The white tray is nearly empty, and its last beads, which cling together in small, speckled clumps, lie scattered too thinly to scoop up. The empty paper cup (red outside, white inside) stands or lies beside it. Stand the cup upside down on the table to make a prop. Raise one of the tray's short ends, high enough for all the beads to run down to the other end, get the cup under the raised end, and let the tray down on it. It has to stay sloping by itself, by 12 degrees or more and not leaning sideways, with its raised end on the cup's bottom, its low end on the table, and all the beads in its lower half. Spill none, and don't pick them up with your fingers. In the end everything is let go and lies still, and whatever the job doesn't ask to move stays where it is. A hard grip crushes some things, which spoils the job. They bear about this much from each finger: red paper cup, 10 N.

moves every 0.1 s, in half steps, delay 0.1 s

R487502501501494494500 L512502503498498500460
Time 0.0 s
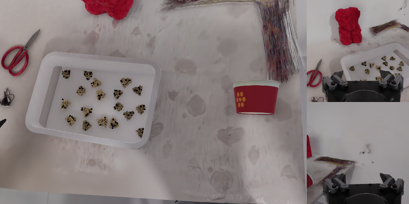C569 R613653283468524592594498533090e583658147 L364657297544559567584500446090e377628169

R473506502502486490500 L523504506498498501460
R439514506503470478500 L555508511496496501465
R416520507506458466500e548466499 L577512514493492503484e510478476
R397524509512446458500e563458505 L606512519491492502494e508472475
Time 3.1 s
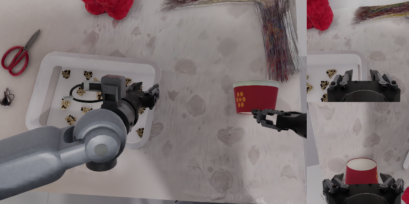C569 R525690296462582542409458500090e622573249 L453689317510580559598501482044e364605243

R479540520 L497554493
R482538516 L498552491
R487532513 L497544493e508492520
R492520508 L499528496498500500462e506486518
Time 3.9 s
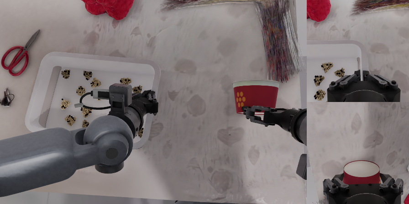C569 R520699300461583541409458499088e616577261 L452700317510581558598500482006e366605247

hold
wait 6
R500494498 L498494500499500498500
R500486498 L498488500499500496500
R498466500496506507500 L493464503498500489500
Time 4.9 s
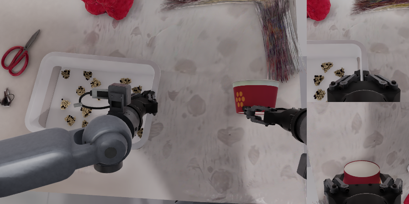C569 R521699300462583541409458499087e617577260 L452700316511581557598499483006e365605245

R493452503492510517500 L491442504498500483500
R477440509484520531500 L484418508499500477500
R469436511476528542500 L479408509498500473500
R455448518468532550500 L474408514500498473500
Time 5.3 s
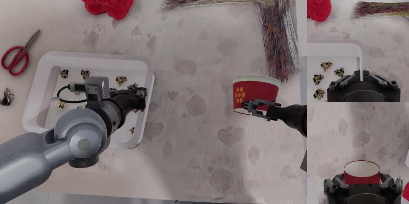C569 R518690299453580536418445514087e623578251 L450689316523581554597485482006e361604228

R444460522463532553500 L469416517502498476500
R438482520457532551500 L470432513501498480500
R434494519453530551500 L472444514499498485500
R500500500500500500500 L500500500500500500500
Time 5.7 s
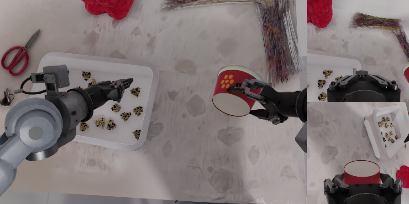C569 R506683302431568527450429550087e627585248 L445675317536577552593468483001e360606210

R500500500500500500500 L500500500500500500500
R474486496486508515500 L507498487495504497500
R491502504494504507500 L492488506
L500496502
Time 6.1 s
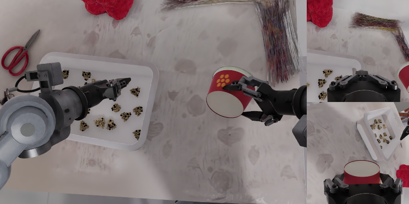C569 R504683302429566525455430555087e627587249 L444674317537577551593466484001e360607208

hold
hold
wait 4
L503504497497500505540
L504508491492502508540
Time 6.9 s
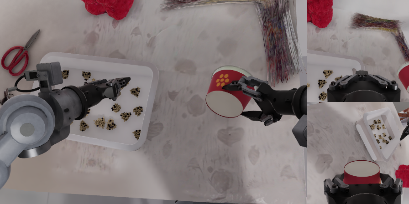C569 R504683302429565525455429555087e627587249 L444674317536578551593467484007e360606210

L516516477479506518531
L515524471469508528512
L521530470461512534500
L518536469456512537500
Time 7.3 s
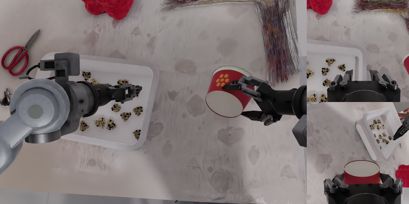C569 R504683302429565525455429555087e627587249 L446679310524591534597480486043e361603226

L516536477459512534500
L510538484464510531500
L504530491475506521500
L486520497483500519500e661224575
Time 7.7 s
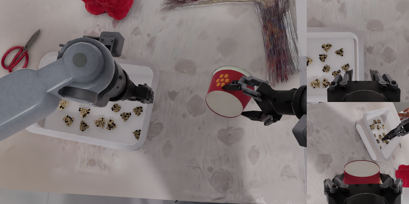C569 R504683302429565526455429555087e627587249 L451686305507600506598494480043e372589255

L470508505490496514500e625300536
L452498513499494514500e569398504
L469498511502494509500e508484494
L496502499
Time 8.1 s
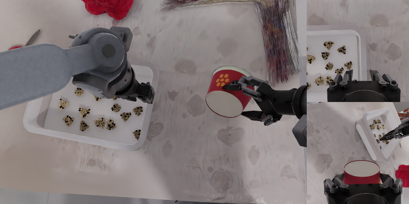C569 R504683302429565526455429555087e627587249 L449688305500600501598500480043e390557263

Le494508501
Le484518498
Le478524499
Le480524499
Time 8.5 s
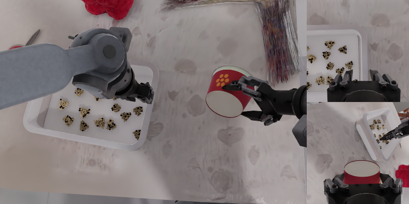C569 R504683302429565525455429555087e627587249 L448688305500600501598500480043e392556263

Le480524499
L500510500
L500518500
L500534500
L502544500e520508529
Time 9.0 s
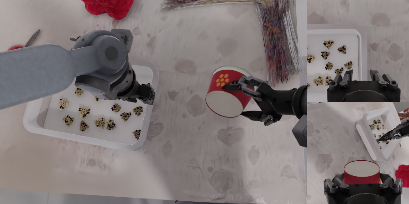C569 R504683302429565525455429555087e627587249 L449691305500600501598500481043e393557265

L500544498e522506530
L496542499
L496534499
L498526500
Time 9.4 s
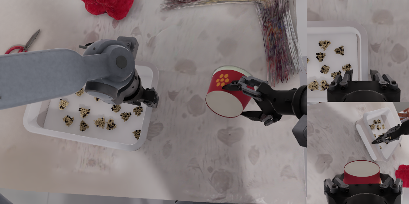C569 R504683302429565525455429555087e627587249 L449699305500600501598500481043e396559270

L500516502500500500462
L500510502500500500462
L500504502500500500474
L500502502500500500494
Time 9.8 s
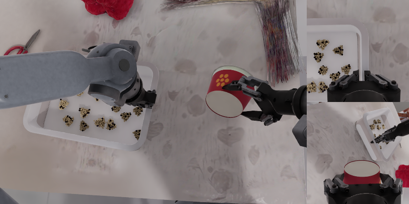C569 R504683302429565525455429555087e627587249 L449702305500600501598500481009e396561272

hold
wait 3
R498500501498500501500 L500494502500500498500
R493498503495502503500 L498486501501500496500
R483498504489506510500 L493464504498500489500
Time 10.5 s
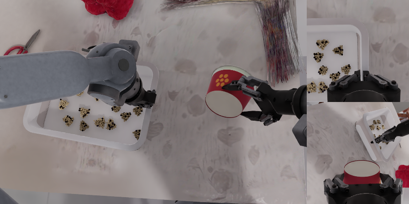C569 R503683302428565525456430556087e627587250 L449702305501600501598499481006e395561271

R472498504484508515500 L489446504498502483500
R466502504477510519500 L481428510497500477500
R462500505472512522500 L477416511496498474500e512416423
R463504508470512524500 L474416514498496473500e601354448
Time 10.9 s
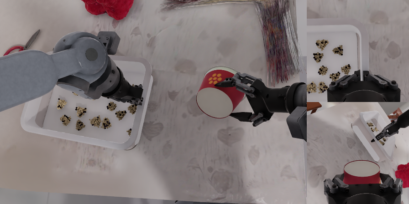C569 R497682302422559522469434568087e625590254 L447690304515599497597485480007e388558259

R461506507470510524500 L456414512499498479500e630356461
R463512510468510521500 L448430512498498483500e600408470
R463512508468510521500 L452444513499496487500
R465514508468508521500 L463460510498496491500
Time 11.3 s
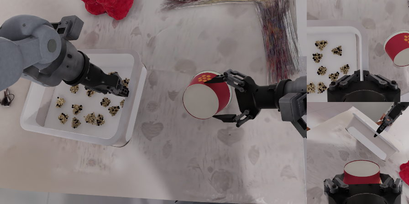C569 R489683303414549515485447584087e621596260 L443676306532595495593468480006e405536252

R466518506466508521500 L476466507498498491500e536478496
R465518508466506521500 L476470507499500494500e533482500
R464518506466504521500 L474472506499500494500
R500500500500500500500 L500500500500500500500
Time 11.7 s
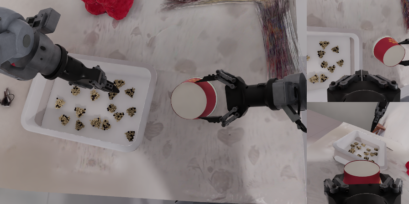C569 R481686304408538509496468595087e617603267 L438669306539592493590461482002e410533251

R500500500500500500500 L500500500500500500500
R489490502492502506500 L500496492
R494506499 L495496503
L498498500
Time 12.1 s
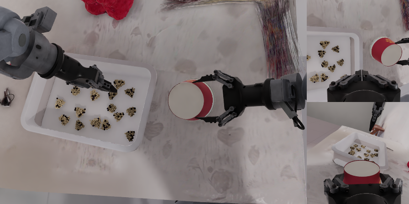C569 R480686304407537509497471596087e616605268 L438668306539592493590460481002e410533251

hold
hold
L507510496504500507533
L515524489509500514533
L533552475516500528523e609464516
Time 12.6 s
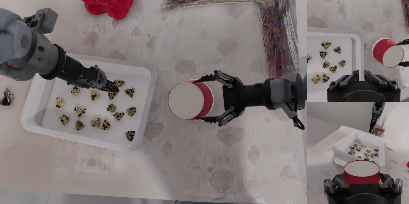C569 R480686304407537509497471596087e616605268 L438670307536593496591464481021e414531251

L545574465521498540506e626468524
L538588451515500541500
L535588457513502534500
L519580472507502522500e501538564
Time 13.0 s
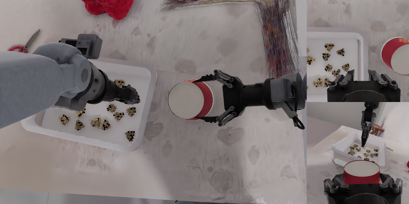C569 R480686304407537509498471596087e616605268 L445684304510599512598492480035e432528256

L512572476500504510500e446550563
L510562492
L507556496
L500546498e442550538
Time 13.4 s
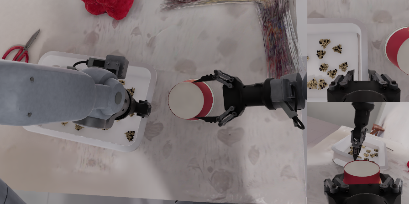C569 R480686304407537509497471596087e616605268 L446698301503599514598500479035e429536268

L500540498e424550527
L508526500499498496464
L506514501500500498464
L501506502500500500477e477514503
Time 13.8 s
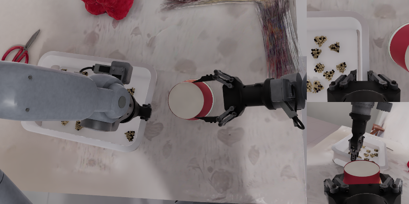C569 R480686304407537509497471596087e616605268 L446705301503599514598500479015e420544274

L500502500500500500494e478510499
L500502500500500500494
L500502500500500500494
hold
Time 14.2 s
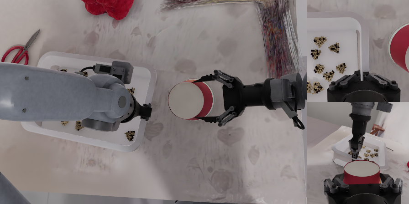C569 R480686304407537509497471596087e616605268 L446705301503599514598500479006e417545273

hold
L500496500
L500490500499500496494
L496474501498500491494e444494460
L494462501497500487494e427492444
L495456505497498485494
L493454504497498485494
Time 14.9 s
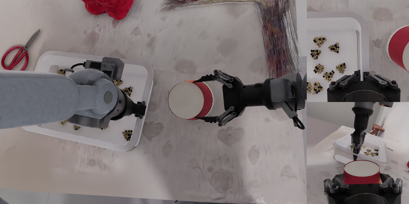C569 R480686304407537509497471596087e616605268 L445699301509599512597493478006e409544266

L495466503499498487494
L495478503500498492494e469500468
L498490501e479504483
hold
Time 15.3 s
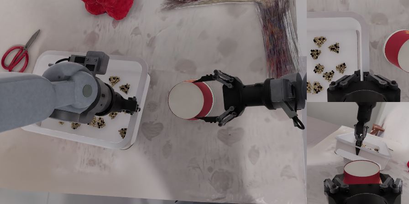C569 R480686304407537509497471596087e616605268 L444693301516598511597486479006e402542258

hold
hold
R498498500498500501500 L498490500499500496494
L496480501499500494494
R492496500495500503500 L489458504497500487494
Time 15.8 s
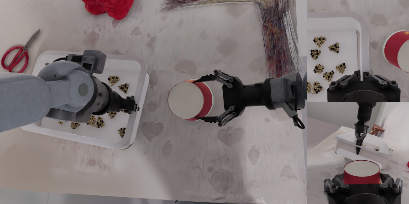C569 R480686304407536508498472596087e616605268 L444692301518598510596484479006e400542255

R488494497491500504500 L482440506496500481494
R484496496488500505500 L477436509497498479494
R482498496486502507500 L477438509497498479494e500478449
R482502496486502507500 L479450509498498483494e521472472
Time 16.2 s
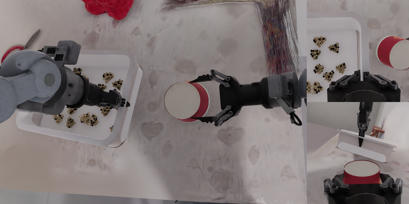C569 R478685304406534506499478598087e615606270 L441681302531595507593471479006e394541243

R482506496486502507500e481504520 L477460509499498487494
R484510498486502507500e476504523 L478466507498498489494
R485516501486502505500 L480468508498498489494e522482495
R487518501486502507500 L480468508498498489494e536474504
